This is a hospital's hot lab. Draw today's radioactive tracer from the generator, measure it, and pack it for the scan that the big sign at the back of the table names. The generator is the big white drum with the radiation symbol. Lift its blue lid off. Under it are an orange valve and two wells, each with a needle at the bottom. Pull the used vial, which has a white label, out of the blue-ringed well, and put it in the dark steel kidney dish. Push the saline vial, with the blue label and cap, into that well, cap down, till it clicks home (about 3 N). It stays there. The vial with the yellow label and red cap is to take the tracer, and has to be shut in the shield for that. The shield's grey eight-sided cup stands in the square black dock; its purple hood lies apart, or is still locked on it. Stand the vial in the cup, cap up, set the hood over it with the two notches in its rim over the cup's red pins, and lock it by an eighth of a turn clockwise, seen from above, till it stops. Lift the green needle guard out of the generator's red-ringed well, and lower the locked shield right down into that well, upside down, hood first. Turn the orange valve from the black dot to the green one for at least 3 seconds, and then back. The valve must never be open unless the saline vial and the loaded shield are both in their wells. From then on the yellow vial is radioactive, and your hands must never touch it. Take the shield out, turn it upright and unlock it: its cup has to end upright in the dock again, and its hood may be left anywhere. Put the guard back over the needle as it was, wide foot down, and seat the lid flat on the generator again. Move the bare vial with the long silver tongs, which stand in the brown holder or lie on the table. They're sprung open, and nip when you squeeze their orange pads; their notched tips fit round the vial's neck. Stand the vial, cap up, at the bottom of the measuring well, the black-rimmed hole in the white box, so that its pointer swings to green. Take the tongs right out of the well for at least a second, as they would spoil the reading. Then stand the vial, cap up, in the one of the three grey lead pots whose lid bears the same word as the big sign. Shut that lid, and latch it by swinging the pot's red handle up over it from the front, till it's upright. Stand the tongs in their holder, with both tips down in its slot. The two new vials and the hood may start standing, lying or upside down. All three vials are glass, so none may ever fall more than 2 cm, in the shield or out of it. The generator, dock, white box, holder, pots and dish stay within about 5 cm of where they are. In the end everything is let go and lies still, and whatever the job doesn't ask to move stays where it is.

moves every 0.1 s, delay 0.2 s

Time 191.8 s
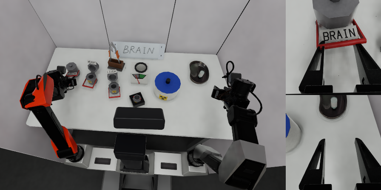C561 R598665354510557582599500488041 L393712401503552585600500497041

L499482524
L499487524
L499494520
L500497516
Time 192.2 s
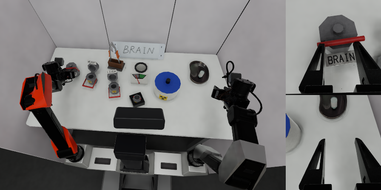C561 R598665354510557582599500488041 L392704409502550586600501497041

L501499509
L501500504
L502500502
L502499501
